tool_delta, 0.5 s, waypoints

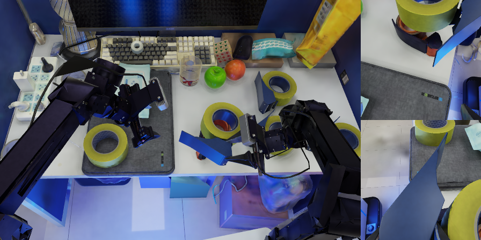R 173 696 325, -88 48 -2, -1 3 100, 41. L -35 639 377, 64 74 20, 31 0 -95, 87. Camera 858, 5 86 51, 100 -6 0

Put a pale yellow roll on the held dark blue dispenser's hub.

R451619372438504532459 L470504472485508517501
